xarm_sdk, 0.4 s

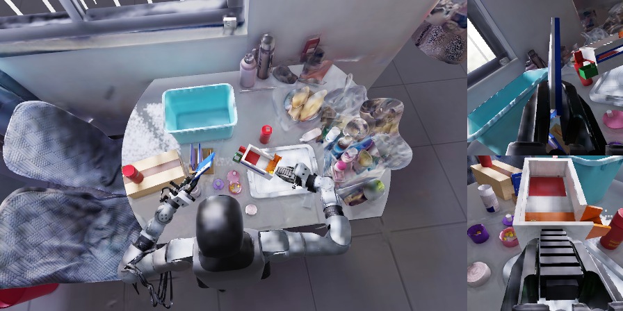R 261 -215 168, 49 81 -31, 85 -52 -1, 22. L 250 93 234, 71 -69 12, -56 -66 -51, 8. Camera -21 -20 1068, 37 -2 -93, -8 -100 -1
right.set_servo_cartesian([260.8, -215.3, 168.1, -177.9, -71.6, 56.7])
right.set_gripper_position(229)
left.set_servo_cartesian([250.0, 93.2, 233.6, -76.3, -58.5, -146.2])
left.set_gripper_position(84)

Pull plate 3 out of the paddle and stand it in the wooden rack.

right.set_servo_cartesian([260.9, -215.2, 168.1, -177.9, -71.7, 56.7])
right.set_gripper_position(0)
left.set_servo_cartesian([268.4, 82.2, 225.2, -83.0, -68.7, -133.6])
left.set_gripper_position(0)
